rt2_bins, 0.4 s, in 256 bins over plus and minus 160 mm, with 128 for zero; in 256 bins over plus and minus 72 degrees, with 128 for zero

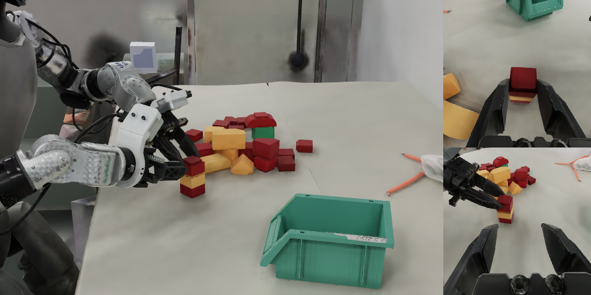R 279 -109 97, 58 72 -38, 77 -63 -1, 51. L 314 -6 63, 58 -63 -51, -73 -69 2, 31. Camera 307 -1015 516, 6 92 -39, 100 -6 0

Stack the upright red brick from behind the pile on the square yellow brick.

0 128 128 128 128 128 128 95 127 130 122 129 131 119 255
